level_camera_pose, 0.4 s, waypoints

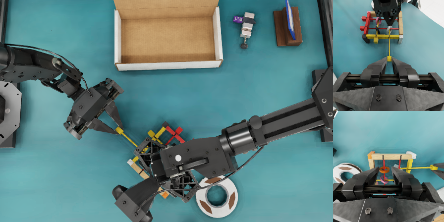R -8 722 9, -8 99 -8, -73 -1 68, 36. L -124 727 114, 58 66 -49, -65 1 -76, 11. Camera 766, 0 98 21, 100 0 0
R498681252492599492427499568036 L469682278558566451435501424011

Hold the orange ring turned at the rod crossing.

R499682253493600493427500568035 L469682278558566451435501424000
